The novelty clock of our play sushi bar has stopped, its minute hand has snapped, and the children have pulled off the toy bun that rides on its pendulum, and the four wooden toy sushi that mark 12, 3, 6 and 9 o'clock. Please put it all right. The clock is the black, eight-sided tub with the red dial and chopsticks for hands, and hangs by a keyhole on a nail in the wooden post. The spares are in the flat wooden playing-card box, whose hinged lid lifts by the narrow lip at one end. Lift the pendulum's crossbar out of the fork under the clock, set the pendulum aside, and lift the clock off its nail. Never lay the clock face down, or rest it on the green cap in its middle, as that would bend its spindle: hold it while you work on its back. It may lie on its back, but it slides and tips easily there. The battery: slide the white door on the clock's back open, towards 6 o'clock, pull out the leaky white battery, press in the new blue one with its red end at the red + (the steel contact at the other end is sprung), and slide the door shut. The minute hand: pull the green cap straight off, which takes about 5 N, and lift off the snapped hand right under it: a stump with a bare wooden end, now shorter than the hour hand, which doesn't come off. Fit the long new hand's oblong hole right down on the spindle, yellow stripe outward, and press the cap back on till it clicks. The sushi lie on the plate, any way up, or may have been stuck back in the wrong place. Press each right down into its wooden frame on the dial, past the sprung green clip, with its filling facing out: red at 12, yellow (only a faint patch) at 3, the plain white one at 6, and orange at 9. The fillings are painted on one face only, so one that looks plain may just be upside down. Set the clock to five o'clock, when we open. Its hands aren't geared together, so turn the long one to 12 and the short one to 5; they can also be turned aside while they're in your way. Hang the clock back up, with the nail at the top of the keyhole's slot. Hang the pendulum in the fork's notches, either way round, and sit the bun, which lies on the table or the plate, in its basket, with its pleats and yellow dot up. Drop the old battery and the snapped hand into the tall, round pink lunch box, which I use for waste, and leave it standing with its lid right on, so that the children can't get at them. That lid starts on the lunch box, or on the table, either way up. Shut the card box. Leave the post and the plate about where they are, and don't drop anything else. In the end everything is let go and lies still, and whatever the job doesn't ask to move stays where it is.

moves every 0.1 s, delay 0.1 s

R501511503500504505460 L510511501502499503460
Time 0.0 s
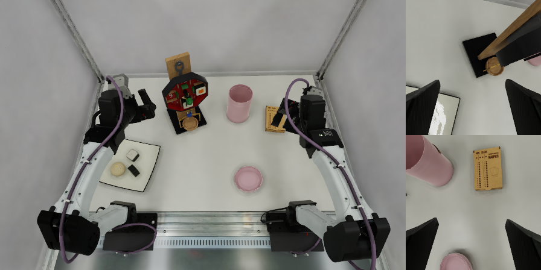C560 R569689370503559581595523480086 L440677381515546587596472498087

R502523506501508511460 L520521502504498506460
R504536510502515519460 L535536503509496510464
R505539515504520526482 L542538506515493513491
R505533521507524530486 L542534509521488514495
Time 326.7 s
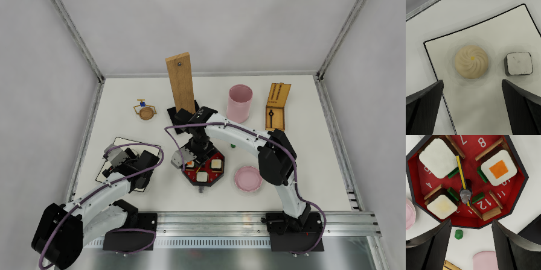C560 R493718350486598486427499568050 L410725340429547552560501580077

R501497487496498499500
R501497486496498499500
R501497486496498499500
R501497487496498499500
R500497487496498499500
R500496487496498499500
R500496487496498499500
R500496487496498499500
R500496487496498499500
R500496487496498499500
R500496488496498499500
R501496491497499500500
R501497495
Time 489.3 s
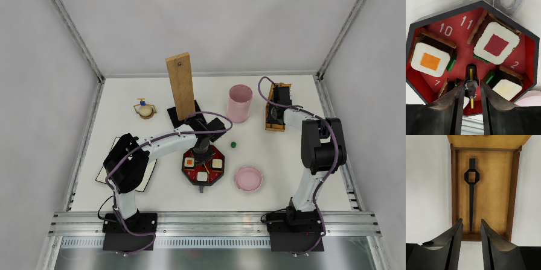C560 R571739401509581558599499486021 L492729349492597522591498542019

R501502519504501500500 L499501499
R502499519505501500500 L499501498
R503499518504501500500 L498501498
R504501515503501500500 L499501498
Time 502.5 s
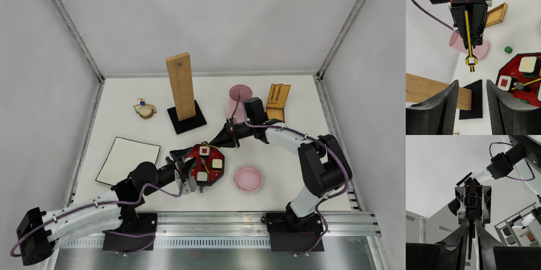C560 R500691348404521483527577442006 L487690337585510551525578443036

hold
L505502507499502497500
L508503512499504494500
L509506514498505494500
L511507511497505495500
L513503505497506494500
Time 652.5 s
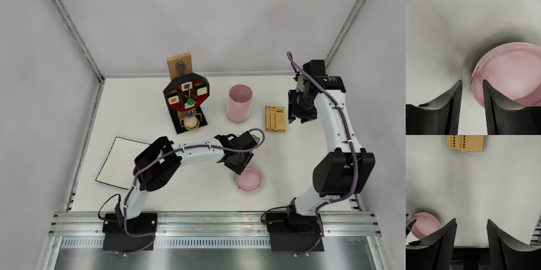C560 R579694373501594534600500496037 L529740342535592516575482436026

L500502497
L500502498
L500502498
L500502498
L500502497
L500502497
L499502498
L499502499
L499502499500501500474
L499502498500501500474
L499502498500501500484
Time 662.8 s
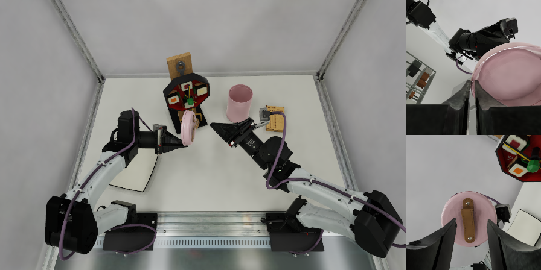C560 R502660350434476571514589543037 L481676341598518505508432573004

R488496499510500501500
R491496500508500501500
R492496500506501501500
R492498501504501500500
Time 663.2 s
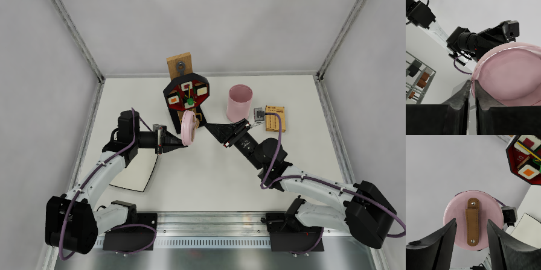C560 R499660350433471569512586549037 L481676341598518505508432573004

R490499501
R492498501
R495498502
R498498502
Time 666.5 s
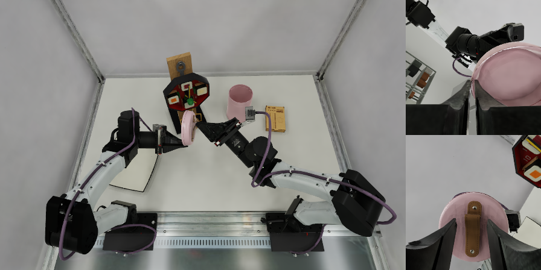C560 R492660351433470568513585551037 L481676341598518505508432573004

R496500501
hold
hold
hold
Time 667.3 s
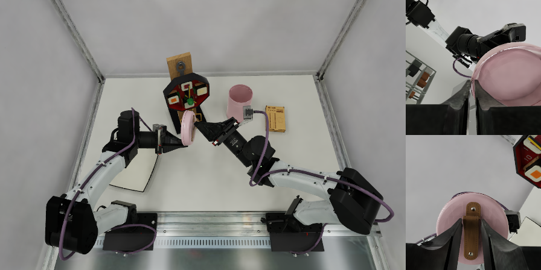C560 R491660352433470568514585552022 L481676341598517505508432573004

R500499499500500500479
R500499499500500500479
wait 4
L500500501499500500540
L500501501499500500540
L500501501499500500535
hold
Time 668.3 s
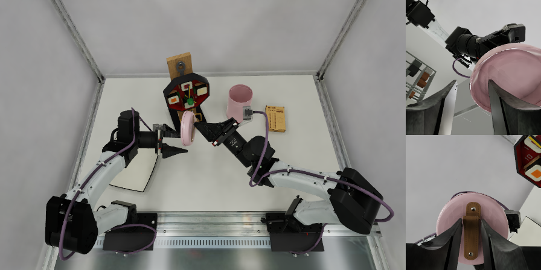C560 R491660351433470567514584552022 L481676341598517505508432573043

hold
hold
hold
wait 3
L499500500
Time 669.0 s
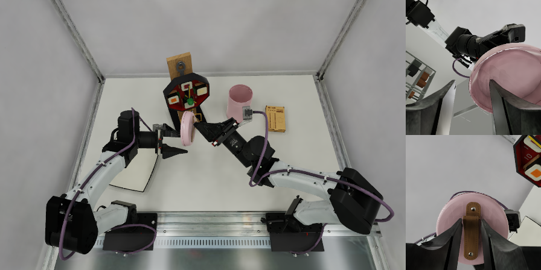C560 R491660351432470567514584552022 L481676341598518505508432573044

L498500500
L498493501502500500500
L498487502504500499500
L498489500504501500500
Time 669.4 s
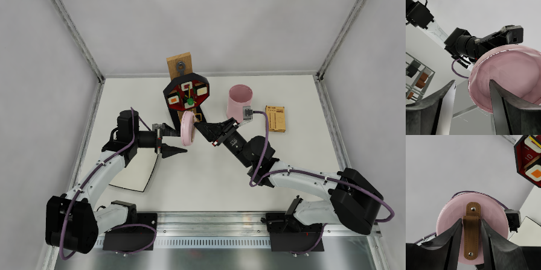C560 R491660351433470567514584552022 L480674342598517506507432573044

L497494498
L497500496
L497503495
L494502495500502500500
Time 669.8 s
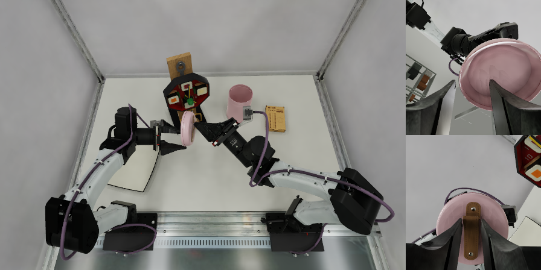C560 R491660351433470567514584552022 L480673343598518508507431572044

L491501494
L488500494
L487499492500503499500
R504502497 L488500491500504499500
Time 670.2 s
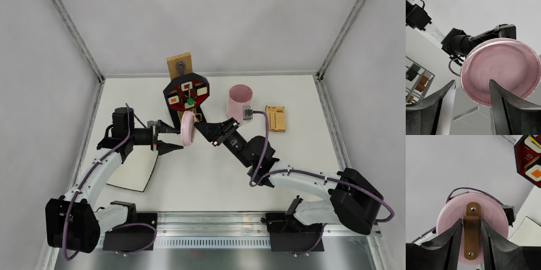C560 R491660351433470567514584552022 L477673343598518509506431572044

R509503494 L489500490500504499500
R509503495 L489501490500504499500
R507507496 L489501489499504499500
R511509499499500498490 L488500489499504499500
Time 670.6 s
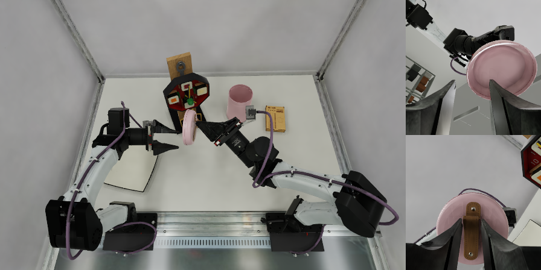C560 R493655350434466566511583554022 L473673343598519509507431572044

R517507500499500497490 L488499489499504499500
R523516512499505488490 L487496488499504499500
R525525521499508479490 L487494487499504499500
R522542533497511469490 L486491486498504497500
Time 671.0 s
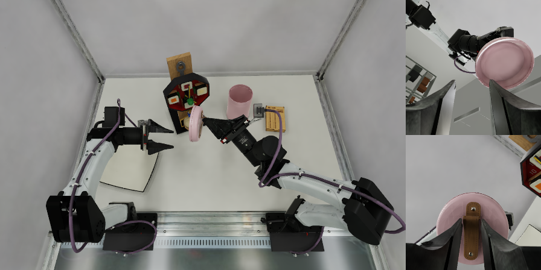C560 R501653352437466570516582555022 L469672344597521509508431572044

R519554541495512461490 L486490485498504496500
R521551543495511459490 L488491485497504495500
R524546541496510458490 L491490484497504495500
R527545540495509458490 L496491485498503495500
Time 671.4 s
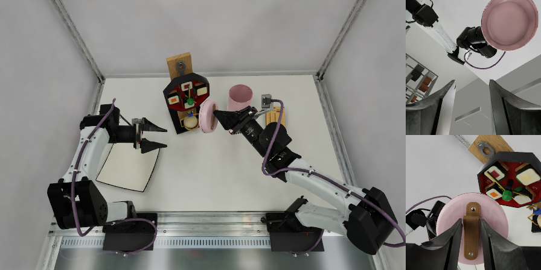C560 R509661365441487580549573548022 L464671344597522507510432572044

R529546539493507457490 L499491486499502495500
R532546538491506457490 L501492489499501495500
R535545537490505457490 L501492492499501495500
R536544534488503457490 L501492493499501495500
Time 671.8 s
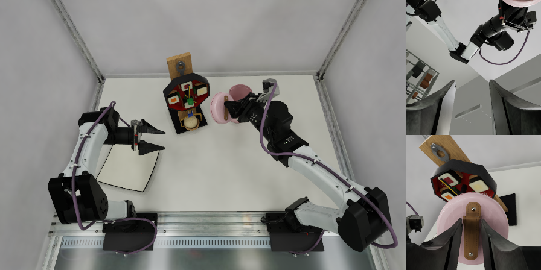C560 R519667378450511586576553537022 L463671342597522506511432572044

R538543532487501458490 L501492494499500495500
R539543531485500458490 L501492495499500495500
R540542529483498459490 L501492496499500495500
R534543528482497461490 L501492496499500495500
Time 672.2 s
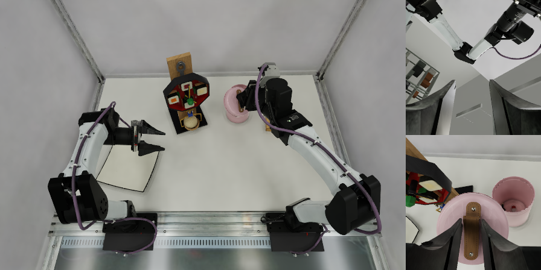C560 R531673390463535586592525530022 L463671341598521505511432572044

R529544528481496464490 L501492496499500495500
R517544526485496474490 L501493497499500495500
R510544525488497482490 L501493497498500496500
R507535515492499489490 L501493497498500496500
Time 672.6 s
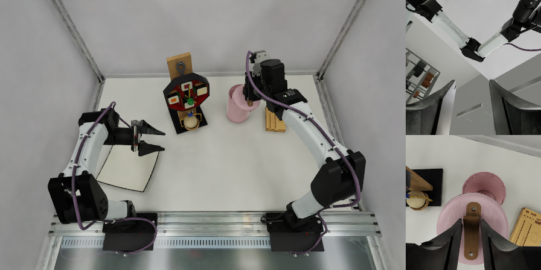C560 R535680399470553580595507531022 L463671341598521505511431572044

R506523508495499493490 L501493497498500496500
R506511504498500496490 L501493497498500496500
R506505503500500497490 L501493497498500496500
R505505503 L501493497498500496500
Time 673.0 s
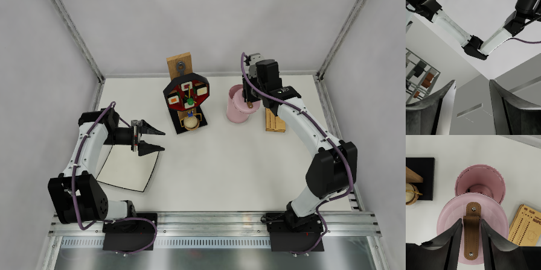C560 R535686401472558576595503532022 L463670341598521505511431572044

R505505503 L501494497498499496500
R505505503 L501496498499499497500
R505505503 L500497499
R505505503 L500499498
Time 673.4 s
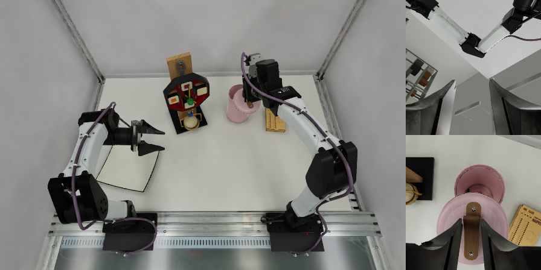C560 R535686401472558576594503533022 L464669341598519505509432572044

R504505502
R503505502
R501505501
R501505501
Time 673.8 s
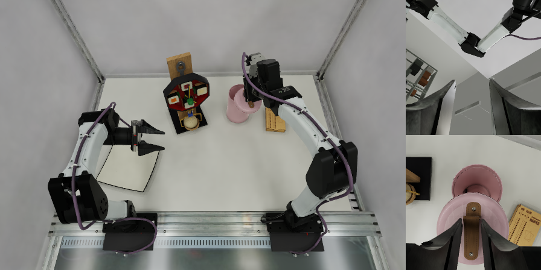C560 R536686401473558576595502533022 L464669341598518505509432572044

R501505501
R501505501 L500500498
R501505501 L501500498
R501505501 L501500498
R501505501 L500501498
R500504501 L500502498
R500504501 L500502499
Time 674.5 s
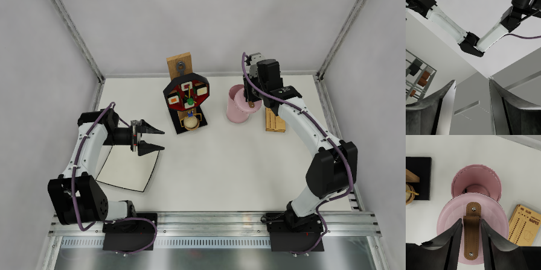C560 R537686401473559576595501532022 L464668340598518506508432573044

R500503500 L501502499
L501502499
L500502499
L500502499
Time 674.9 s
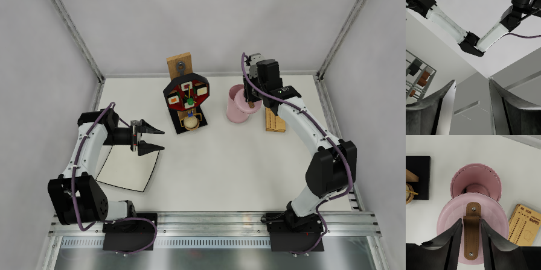C560 R537687401473559576595501532022 L464668340598518506508432573044

R497503510 L501502499
R494504520500501499490 L501502499
R491505529 L500502499
R491502532 L500502499
R492497524 L500502499
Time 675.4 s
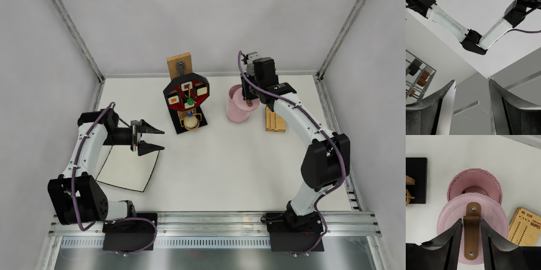C560 R535691408475561575595501531022 L464668340598518506508432573044

R494494519 L500502499
R494493516502501500490 L501502499
R495494515 L501502499
R495496513 L500502499
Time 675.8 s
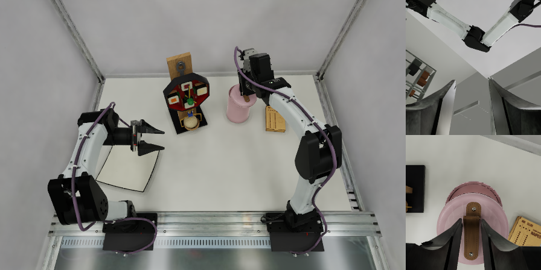C560 R533691414476560576595500531022 L464668340598518506508432573044

R496500509 L500502499
R495500507 L500502499
R495500507 L500502499
R495499508499499500490 L500502499
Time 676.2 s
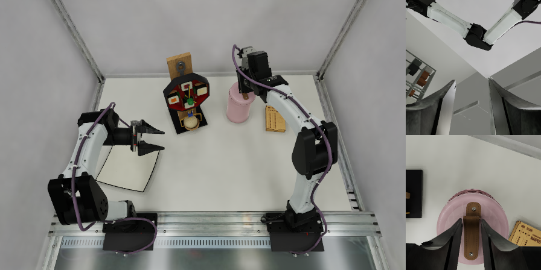C560 R533693416476561576595500530022 L464668340598518506508432573044

R495498506 L500502499
R496497503 L501502499
R497497499
R498497497
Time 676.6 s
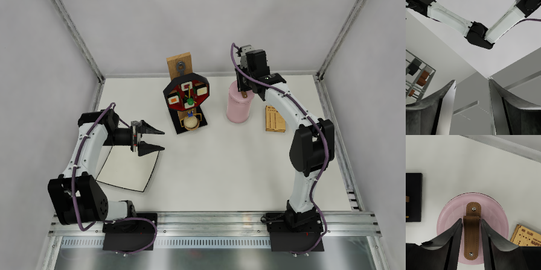C560 R532693418476561576595500530022 L464669340598518506508433573044

R498497498
R498497498
R498497498
R498497498
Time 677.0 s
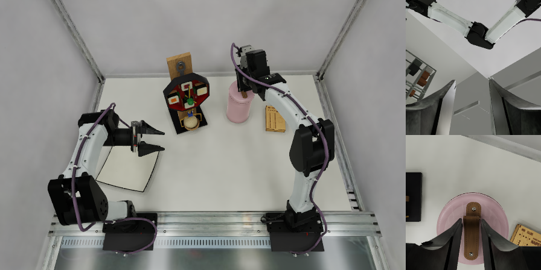C560 R532693418476561576595500530022 L464669340598518506508431572044

R498497498
R498497498
R498497498
R498497499
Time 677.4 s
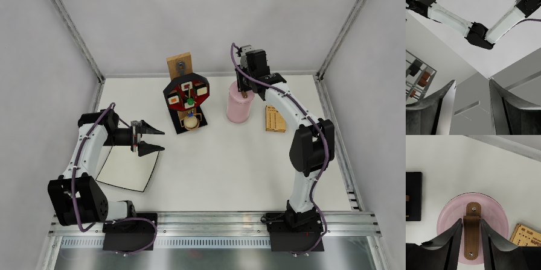C560 R532693418476561575595500530022 L464669340598518506508432573044

R498499499
R498500499
R498500499
R498500499
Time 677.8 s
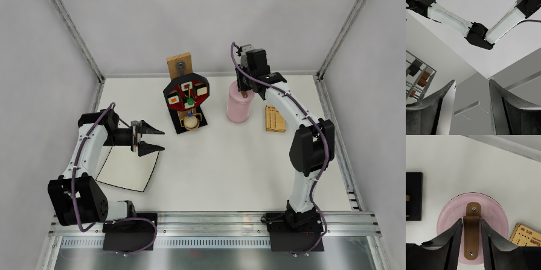C560 R532693418476561575595499530022 L464669340598518506508432573044

R498500499
R497500499
R497500499
R498500499
R498500499
R498500499
R498500499
R498500499
R498500499
R498500499
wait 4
R498502500
R497504500
R497506500499501500490
R498508501498501500490
R498510502497501499490
R498512502496501499490
R498509501496500499490
R498505500
R498502500
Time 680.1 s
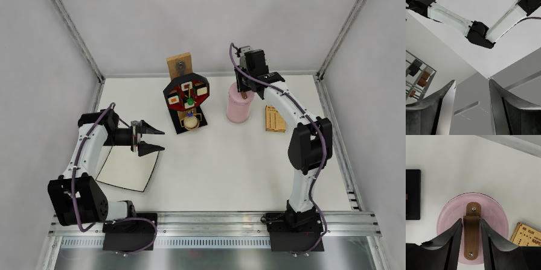C560 R532695418477564573595500530022 L464669340598518506508432573044

R498502500
R498502500
R499502500
R499503500
R498502500
R499502501
R499502501
R498502501
R498502501
R498502501
R498502502
R497502502
R497503503
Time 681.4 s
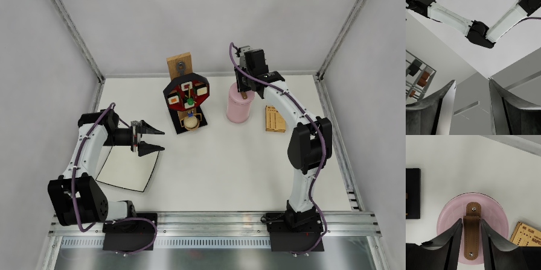C560 R532695419477564573595500530022 L464669340598518506508432573044

R497503503
R496502504
R496502504
R497502503
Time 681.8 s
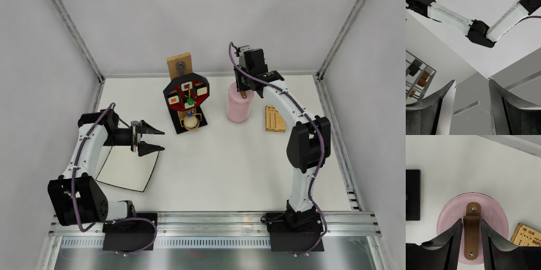C560 R532696420477565573595500530022 L464669340598518506508432573044

R497502501
R498501501
R498500501
R498500501
R498500501
R498500501
R498500501
R498500500
R498500500
R498500500
R498500500
R498500500
R498503502496501499490
R498507504492502498490
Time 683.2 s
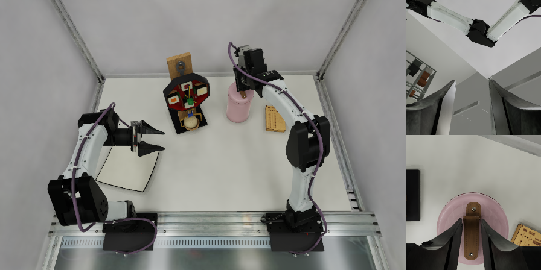C560 R531696420477565572595500531022 L464669340598518506508432573044

R498510505488503497490
R500514501486504496490
R502514495487504497490
R504515491489503497490
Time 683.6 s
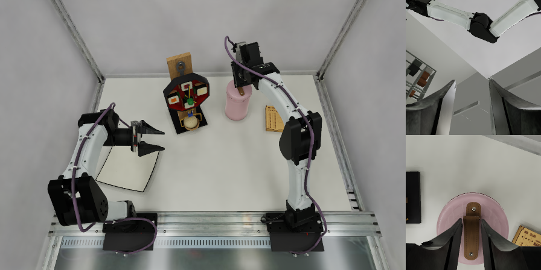C560 R530697424478570568595501530022 L464669340598518506508432573044

R505515490490503497490
R505515492492503497490
R504515494492503497490
R504514494493502497490
